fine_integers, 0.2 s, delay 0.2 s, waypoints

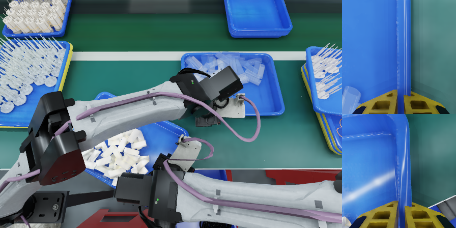R 117 -8 32, 46 -7 -89, -46 -87 -16, 4. L 270 -132 30, 19 -40 -90, -98 0 -21, 4. Camera 57 1 565, 36 0 -93, 0 -100 0
11697,-833,3151,-29069,7726,-7315,443,26978,-13246,3010,20199,-21203,6537,382

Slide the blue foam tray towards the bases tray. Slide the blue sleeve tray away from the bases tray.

12909,700,3160,-28206,8772,-6868,0,28143,-11089,4810,21467,-20734,6498,70
